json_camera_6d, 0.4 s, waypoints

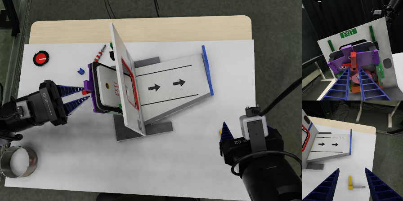R 203 51 637, -8 -57 82, 97 -25 -7, 58. L -174 -19 712, 93 -29 -24, 31 95 5, 21. Camera 856, -13 -21 -97
{"right": {"position": [0.203, 0.051, 0.637], "rotation": [-0.243, -0.784, -0.572, 0.966, -0.246, -0.074], "gripper": 0.058}, "left": {"position": [-0.174, -0.019, 0.712], "rotation": [-0.217, 0.123, -0.968, 0.306, 0.951, 0.052], "gripper": 0.021}}

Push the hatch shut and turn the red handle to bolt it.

{"right": {"position": [0.203, 0.051, 0.637], "rotation": [-0.243, -0.784, -0.572, 0.967, -0.246, -0.073], "gripper": 0.058}, "left": {"position": [-0.161, -0.022, 0.706], "rotation": [-0.225, 0.125, -0.966, 0.305, 0.951, 0.052], "gripper": 0.021}}
